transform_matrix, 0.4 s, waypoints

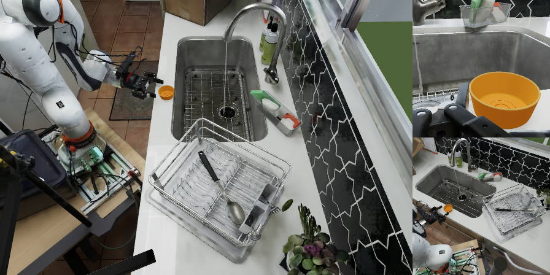R 371 -103 276, 47 -88 -9, -88 -47 2, 88. Camera -94 -852 1127, 41 40 -82, 70 -72 0
matrix: 0.055 -0.881 0.470 0.371 -0.070 -0.473 -0.878 -0.103 0.996 0.016 -0.087 0.276; gripper: 0.088

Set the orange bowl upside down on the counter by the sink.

matrix: 0.043 -0.890 0.454 0.391 -0.098 -0.456 -0.885 -0.127 0.994 -0.006 -0.107 0.260
